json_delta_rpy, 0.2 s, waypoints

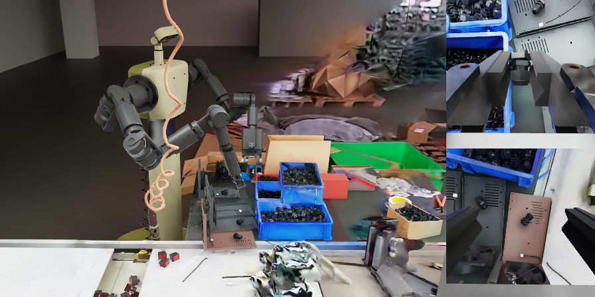R 509 -337 199, 25 16 -96, 55 -84 0, 76. L 467 -58 161, 15 -48 -86, -96 -26 -1, 18. Camera 949 -1738 917, -32 88 -34, 94 34 0

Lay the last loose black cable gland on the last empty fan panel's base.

{"right": {"grip": 1.00}, "left": {"position": {"x": -40.6, "y": -42.7, "z": -30.4}, "rotation": {"roll": -1.9, "pitch": 0.0, "yaw": -0.9}, "grip": 0.00}}
